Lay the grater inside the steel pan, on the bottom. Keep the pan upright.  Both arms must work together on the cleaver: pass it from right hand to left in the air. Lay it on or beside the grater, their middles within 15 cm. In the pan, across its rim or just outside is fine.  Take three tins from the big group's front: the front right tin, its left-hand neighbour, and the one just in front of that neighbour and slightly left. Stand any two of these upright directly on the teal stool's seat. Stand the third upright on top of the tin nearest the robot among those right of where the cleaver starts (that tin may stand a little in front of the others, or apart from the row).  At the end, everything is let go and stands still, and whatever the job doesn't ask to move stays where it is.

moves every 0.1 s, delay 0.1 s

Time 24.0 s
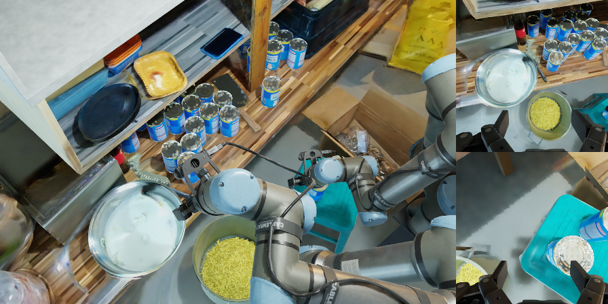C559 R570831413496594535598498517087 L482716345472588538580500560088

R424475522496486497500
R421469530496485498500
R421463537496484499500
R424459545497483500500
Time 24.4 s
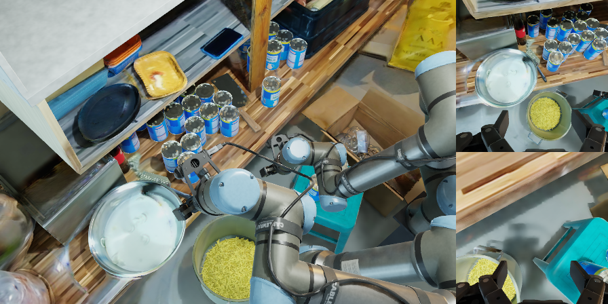C559 R543821422492595529594497535087 L482716345472588538580500560088

R429455550498483500500
R437452554498483500500
R446451555499484500500
R455453555499485501500
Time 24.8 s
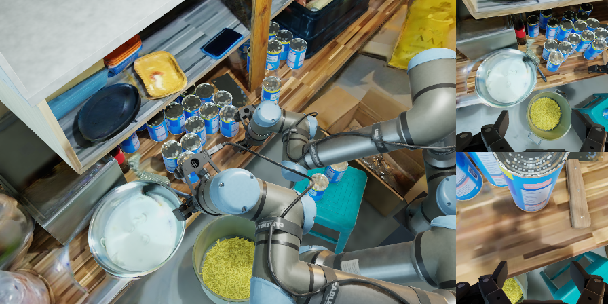C559 R517804440486596524584498554087 L482716345472588538580500560088

R466458550500487501500
R475464543500489501500
R483472532501492501500
R491483520500495501500
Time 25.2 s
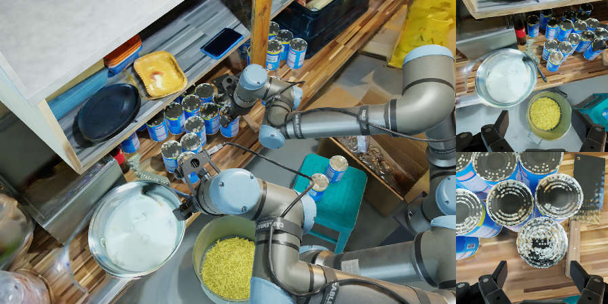C559 R505789458481596522574500567087 L482716345472588538580500560088

R497494509
R500500503
hold
hold
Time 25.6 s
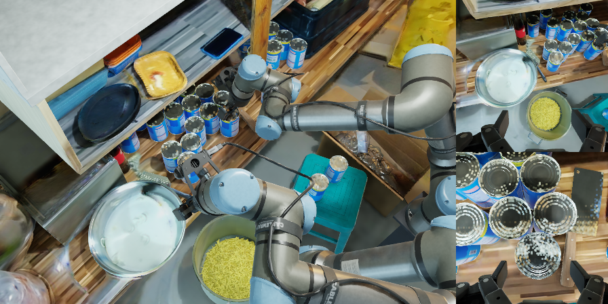C559 R503786461480596521572500569087 L482716345472588538580500560088

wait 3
R499504501
R497508502
R497511503
R496511503
R497511503
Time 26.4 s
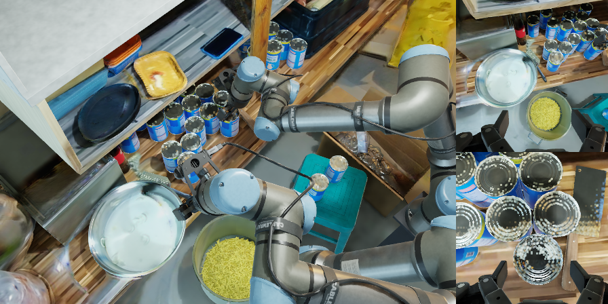C559 R503789462480596521572500569087 L482716345472588538580500560088

R497511503
R497510503
R497511503
R497509503
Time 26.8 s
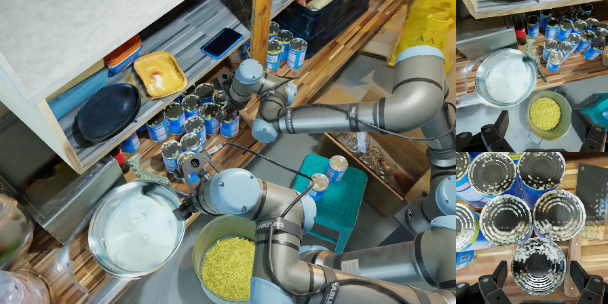C559 R501793463480596521572500569087 L482716345472588538580500560088

R498507502
R498505502
R498505501
R499503501501500500460
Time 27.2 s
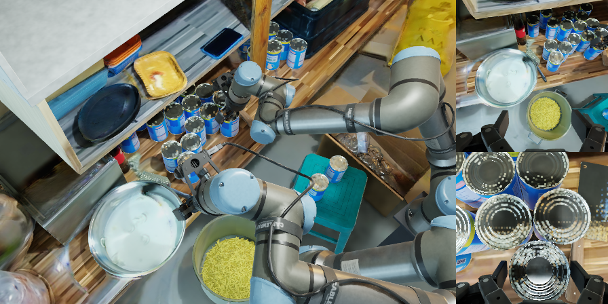C559 R501795464480596521572500569087 L482716345472588538580500560088

R500501500501500500460
R500500500500501500460
R500500499500500500460
R500500499500500500460
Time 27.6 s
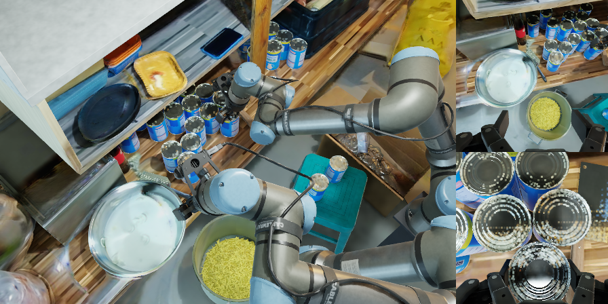C559 R501796464480596521573500569075 L482716345472588538580500560088

R500500500500500500460
hold
hold
hold
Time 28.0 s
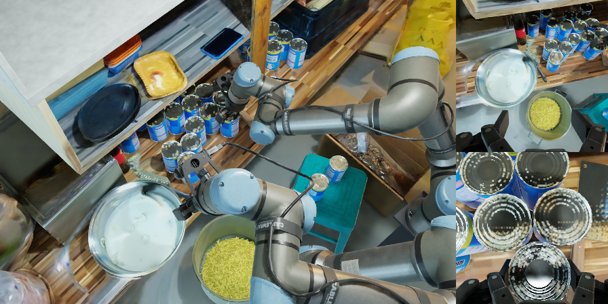C559 R501796464480596521573500569075 L482716345472588538580500560088

hold
R506491499
R513483499
R529472497
R539467496
R547465495
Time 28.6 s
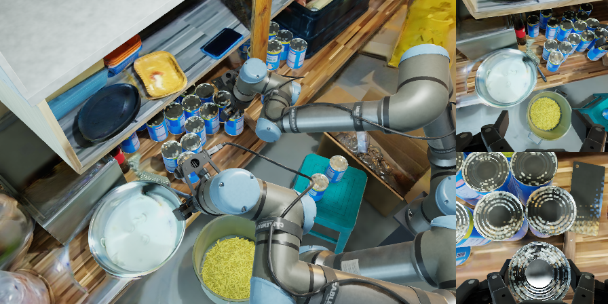C559 R507790463480596521573500569075 L482716345472588538580500560088

R547465495
R547465495
R547465495
R547466495
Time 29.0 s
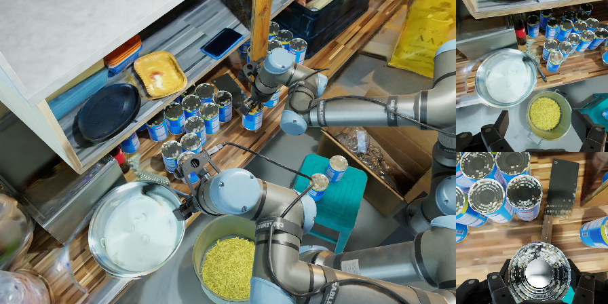C559 R524778461480596521573500569075 L482716345472588538580500560088

R547466495
R539471496
R531476497
R516487498
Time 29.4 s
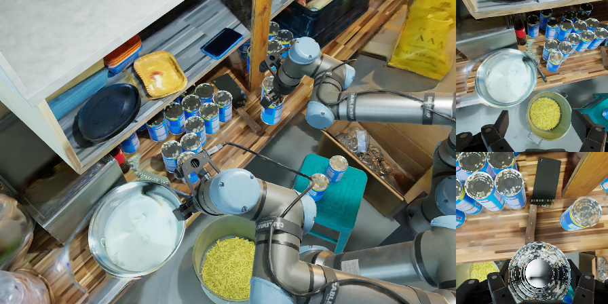C559 R540767459480596521573500569075 L482716345472588538580500560088

R507494499
hold
hold
R501498521
R507497567
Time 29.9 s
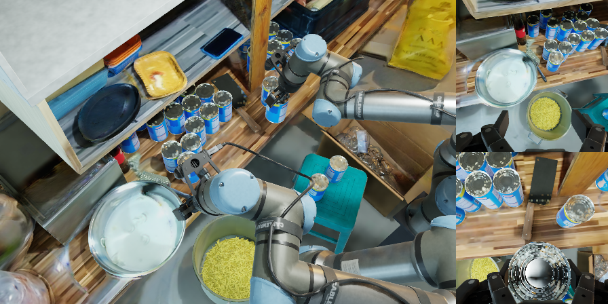C559 R543765460480596521573500569075 L482716345472588538580500560088

R518497610
R522499605
R515500556
R504501515
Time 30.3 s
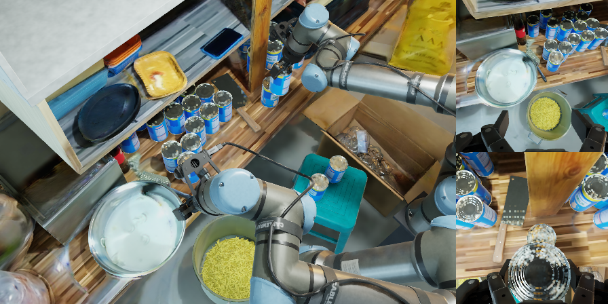C559 R548764491480596521573500569075 L482716345472588538580500560088

hold
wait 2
R496500503
R493501506
R491501508
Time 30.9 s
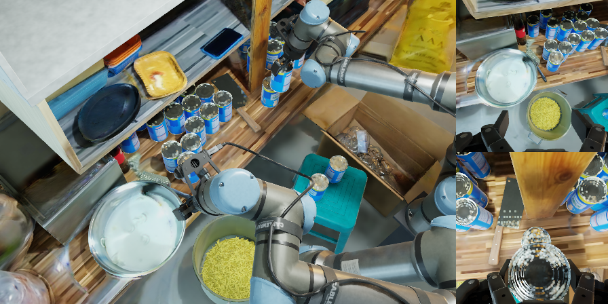C559 R548764494480596521573500569075 L482716345472588538580500560088

R492501508
R492501509
R492502509
R492502509
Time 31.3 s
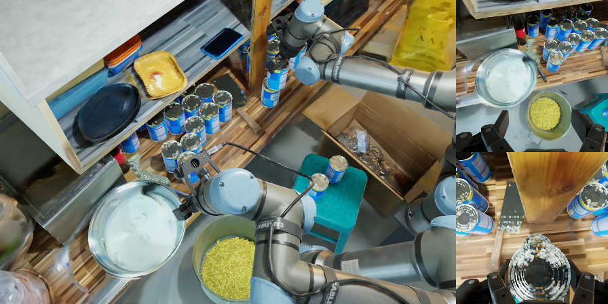C559 R545764497480596521573500569075 L482716345472588538580500560088

R492502509
R494504508
R495506506
R498507503
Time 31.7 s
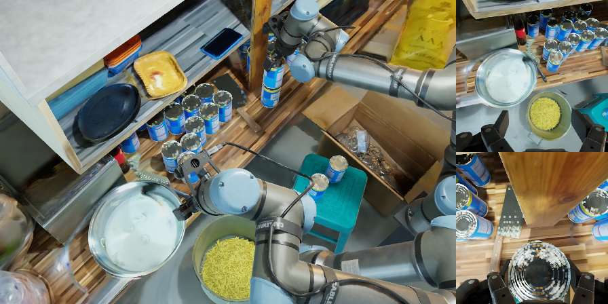C559 R542765499480596521573500569075 L482716345472588538580500560088

R499506502
R500506501
R501507501
R501505500500499500514
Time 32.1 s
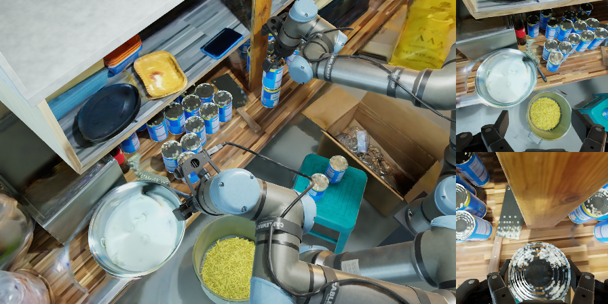C559 R542767500480596521573500569075 L482716345472588538580500560088

R501503500500499500512
R500501500500499500512
R501500501500500500509
hold
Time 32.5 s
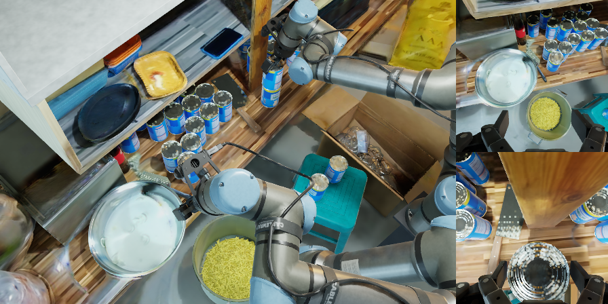C559 R542768500480596521572500569087 L482716345472588538580500560088

hold
hold
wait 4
R500487500
R499474499
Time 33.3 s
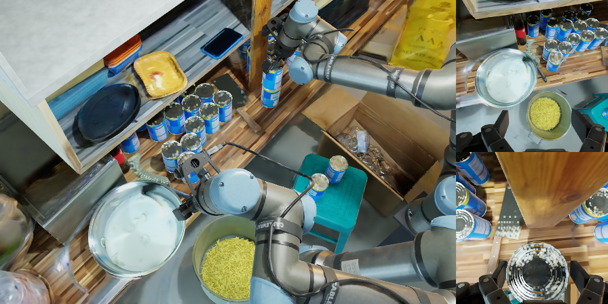C559 R542768500480596521572500569087 L482716345472588538580500560088

R492460485
R485457471
R478458457
R477461455
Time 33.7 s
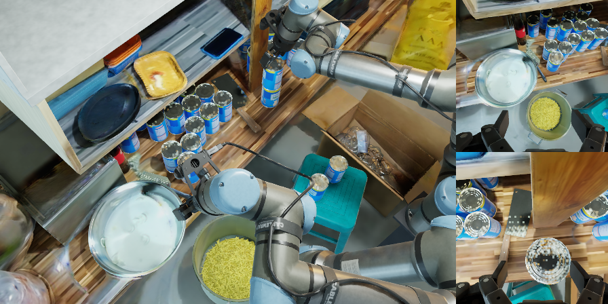C559 R539755494480596521572500569087 L482716345472588538580500560088

R480468460500500500465
R484473468500500500465
R491485483500500500466
R496493492501500500480
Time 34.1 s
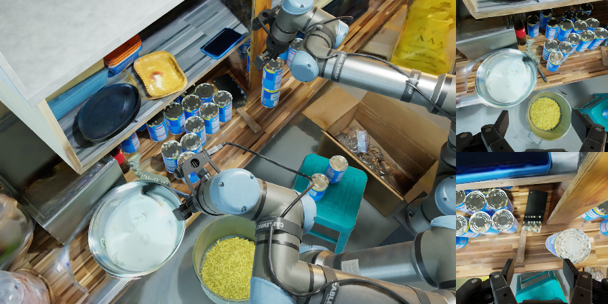C559 R532744480480596521572500569064 L482716345472588538580500560088

R500499499501500500495
hold
hold
hold
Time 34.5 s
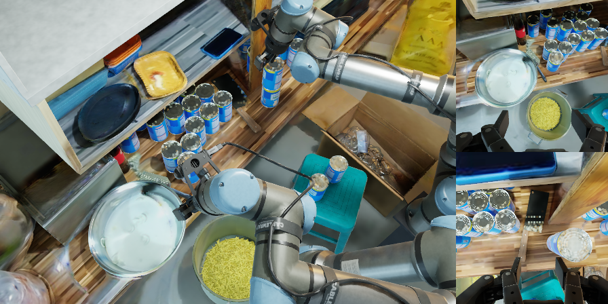C559 R532743479480596521572500569052 L482716345472588538580500560088

L497503501
L489511505499498498500
L478525511497495496500
L469540519496491495500
L464554526495489495500
L463566535494487495500
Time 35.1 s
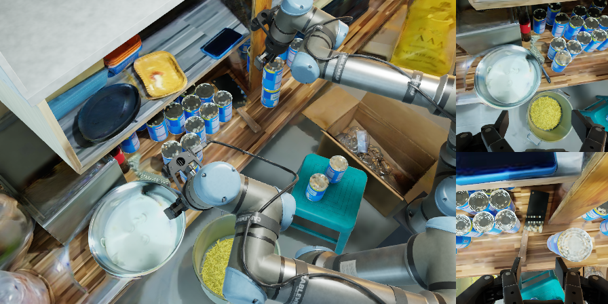C559 R532743479480596521572500569052 L474726350473591532575499566088

L467577543493486495500
L475586549493485497500
L485591551493485499500
L496593551494485501500
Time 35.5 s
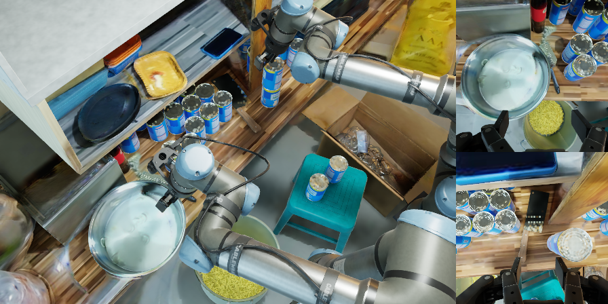C559 R532743479480596521572500569052 L462754366473594520562501578088

L507590548495485503500
L516585543496486505500
L520575535497488505500
L521563527498490505500
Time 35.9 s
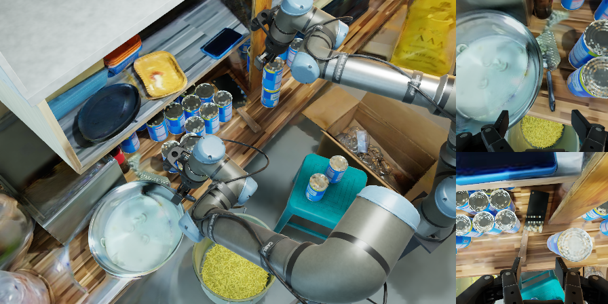C559 R532743479480596521572500569052 L465786383466594508546509588088

L519547518499493504500
L513530511499495503500
L506513504
L502504501
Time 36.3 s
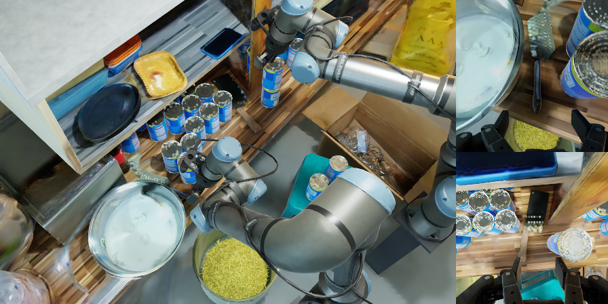C559 R532743479480596521572500569052 L471801389461592504538512592088

hold
hold
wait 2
L498504500500501500460
L496509500500501500460
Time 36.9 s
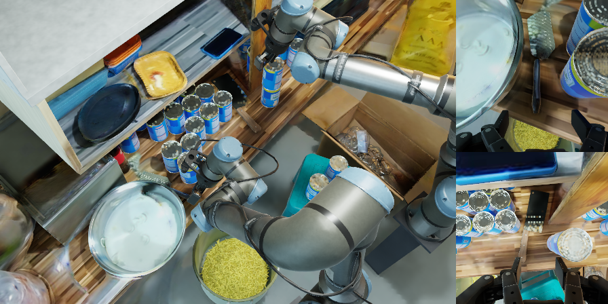C559 R532743479480596521572500569052 L471802389461592504538512592087

L495513500500501500460
L495514499500500500463
L496514499500500499478
L495514499500500499487
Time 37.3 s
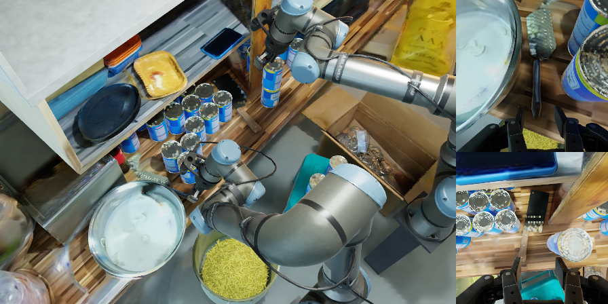C559 R532743479480596521572500569052 L469806389461592504538512592042

L496513500
L495513500
L496512500
L496511499500501500500
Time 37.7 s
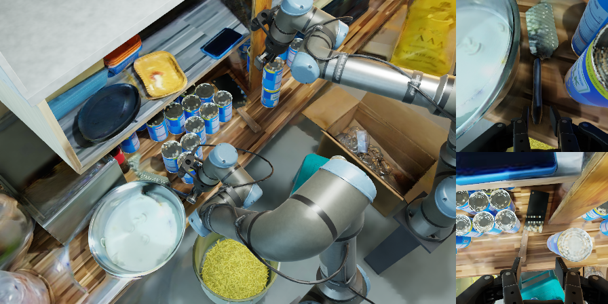C559 R532743479480596521572500569052 L468810389461592504538512592034

L497508499
L498507499
L499504500500500500466
L500503500500500500466
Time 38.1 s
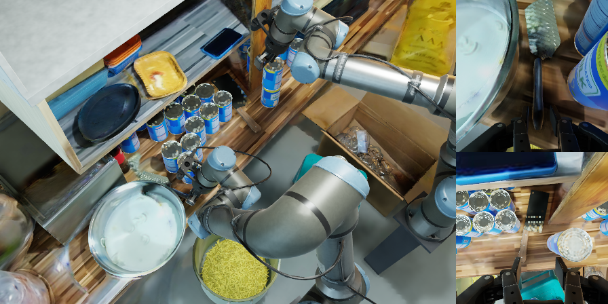C559 R532743479480596521572500569052 L467813389461592505539512591033

L500501500500500500467
L500501499500500500483
L500501499500500499484
L500501499500500499484
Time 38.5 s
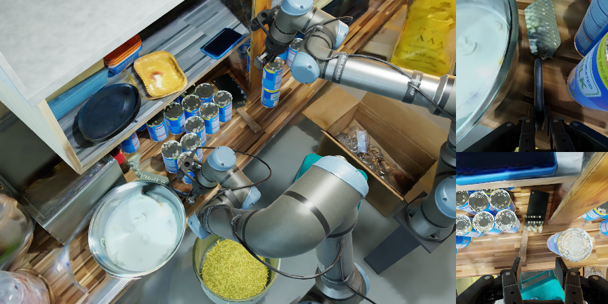C559 R532743479480596521572500569052 L466813389461592505539512591016

L501501499499500499484
hold
hold
hold
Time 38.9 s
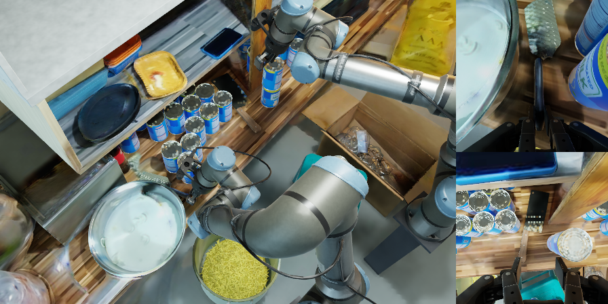C559 R532743479480596521572500569052 L466813389461592504539512591016

hold
L501499502500502500490
L502497504500503500490
L503495505500504500490
L502493505500504500490
L501482504500503500490
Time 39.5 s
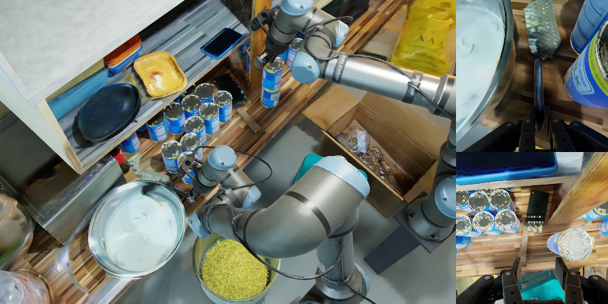C559 R532743479480596521572500569052 L467813390462592505542512590016

L500471503
L500453501
L499443501
L506438498
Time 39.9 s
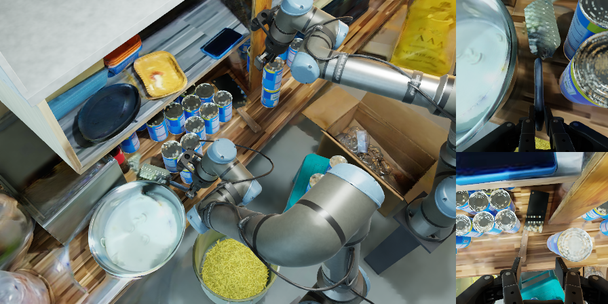C559 R532743479480596521572500569052 L468801391462592506544513589016

L512440495
L528450487
L537457482
L539469481
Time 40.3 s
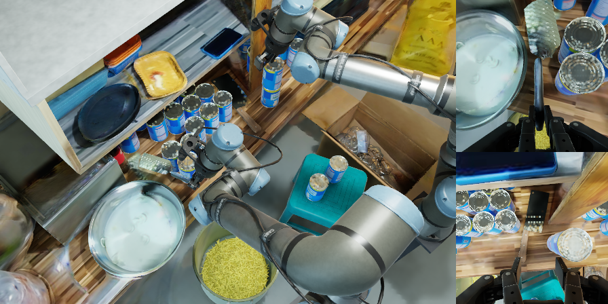C559 R532743479480596521572500569052 L474781388462592506544512589016

L531475484
L516487491
L507494496
hold
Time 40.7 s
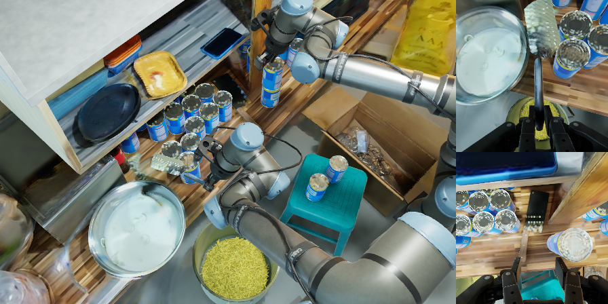C559 R532743479480596521572499569052 L484773383462592506544512589016

hold
L493503496
L476512486
L454525470500500499490
L438535453
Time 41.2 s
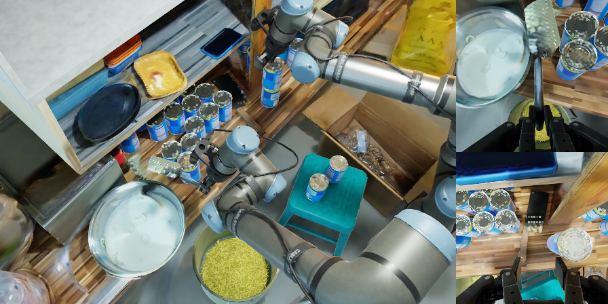C559 R532743479480596521572499569052 L478776380462592506544512589016

L432539439
L435538432
L444534431
L458527441500500501490
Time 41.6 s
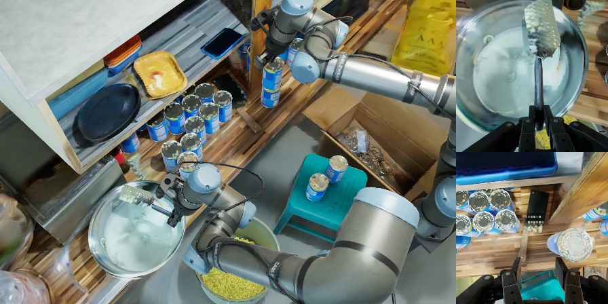C559 R532743479480596521572499569052 L455789358462592506544512589016

L475518460
L489508482
L498502495
hold
